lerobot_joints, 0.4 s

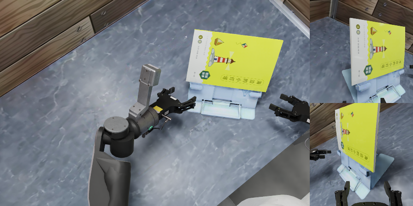R joints -61 9 48 -107 49 15 54, 197 -416 86, 90 26 -35, 6 -86 -50, 70. L joints -25 5 46 -83 -22 45 -35, 388 -200 88, 8 -86 -50, -89 -28 35, 70. Camera 184 52 965, 25 -19 -95, -60 -80 0
{"right_j1.pos": -60.7, "right_j2.pos": 9.0, "right_j3.pos": 47.9, "right_j4.pos": -106.9, "right_j5.pos": 49.4, "right_j6.pos": 15.1, "right_j7.pos": 53.6, "right_grip.pos": 100, "left_j1.pos": -25.4, "left_j2.pos": 5.0, "left_j3.pos": 45.6, "left_j4.pos": -83.3, "left_j5.pos": -22.3, "left_j6.pos": 44.8, "left_j7.pos": -34.5, "left_grip.pos": 100}

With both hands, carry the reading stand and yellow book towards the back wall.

{"right_j1.pos": -60.7, "right_j2.pos": 9.0, "right_j3.pos": 47.9, "right_j4.pos": -106.9, "right_j5.pos": 49.4, "right_j6.pos": 15.1, "right_j7.pos": 53.6, "right_grip.pos": 100, "left_j1.pos": -26.3, "left_j2.pos": 4.8, "left_j3.pos": 46.6, "left_j4.pos": -81.8, "left_j5.pos": -22.7, "left_j6.pos": 43.8, "left_j7.pos": -34.9, "left_grip.pos": 100}
